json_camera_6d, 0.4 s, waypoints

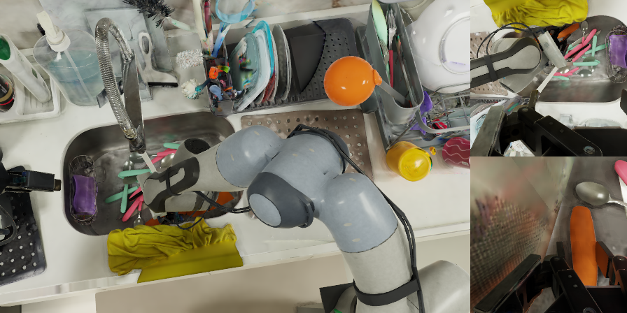R -220 185 1378, -37 62 70, -44 -78 45, 39. L -373 58 879, 35 15 92, -94 6 35, 88. Camera 1203, 0 -31 -95
{"right": {"position": [-0.220, 0.185, 1.378], "rotation": [-0.817, 0.139, -0.560, -0.441, -0.776, 0.451], "gripper": 0.039}, "left": {"position": [-0.373, 0.058, 0.879], "rotation": [0.006, 0.987, -0.162, -0.936, 0.062, 0.347], "gripper": 0.088}}

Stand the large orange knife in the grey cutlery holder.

{"right": {"position": [-0.230, 0.186, 1.391], "rotation": [-0.818, 0.138, -0.559, -0.434, -0.785, 0.442], "gripper": 0.039}, "left": {"position": [-0.373, 0.058, 0.879], "rotation": [0.007, 0.986, -0.164, -0.936, 0.065, 0.346], "gripper": 0.088}}
